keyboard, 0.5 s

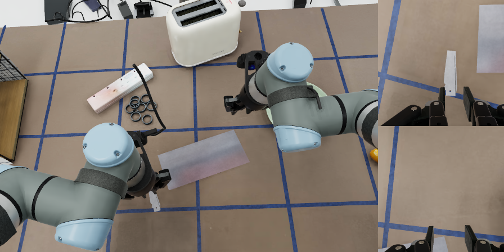R 103 733 389, -18 97 19, 98 16 10, 41. L -146 732 163, 0 100 0, 95 0 32, 26. Camera 813, -5 90 42, 100 6 0

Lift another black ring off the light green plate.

R> d94 f6 s5 k10 e26 l4 x1
